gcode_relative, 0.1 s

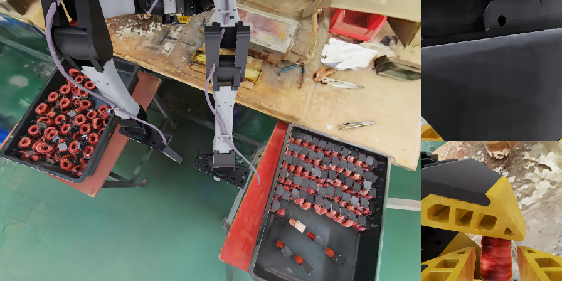R 460 167 187, 8 77 -63, 89 -34 -31, 32. L 462 176 181, 64 -68 -34, -68 -30 -67, 49. Camera -77 -168 654, 23 12 -96, 41 -91 -1

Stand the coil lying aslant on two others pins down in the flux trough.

T1 G91 G1 X-0.2 Y0.1 Z0.3 A0.0 B0.0 C0.0 S0.0
T2 G91 G1 X0.0 Y0.0 Z0.0 A0.0 B0.0 C0.0 S5.3
